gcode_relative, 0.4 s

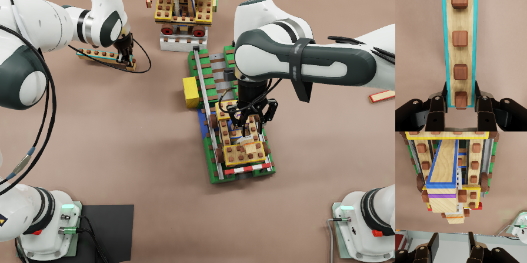R 203 -129 251, -56 -9 -83, 16 -99 0, 46. L 581 301 53, -1 0 -100, 98 -18 -1, 32. Camera -93 19 1035, 35 1 -94, 0 -100 -1

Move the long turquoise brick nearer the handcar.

T1 G91 G1 X-0.2 Y0.4 Z-0.7 A-0.1 B-0.1 C-0.2 S45.8
T2 G91 G1 X0.1 Y-0.7 Z0.0 A-0.1 B0.0 C0.1 S0.1
